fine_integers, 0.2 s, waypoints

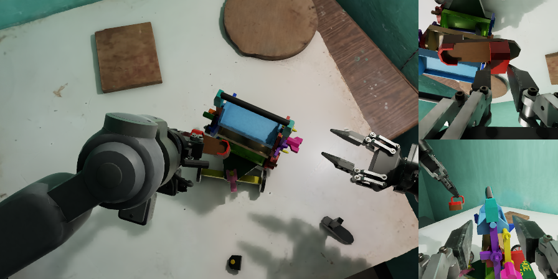R 426 -70 252, 38 93 0, 93 -38 1, 48. L 424 184 248, 44 -21 -87, 22 97 -12, 20. Camera 183 140 922, 33 2 -94, 6 -100 0
42577,-7002,25236,-14808,-10122,-14975,4779,42450,18447,24803,2603,26380,-2378,1964

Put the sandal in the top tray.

42557,-7004,25240,-14804,-10116,-14968,4779,42200,16528,25003,3274,26329,-2673,0
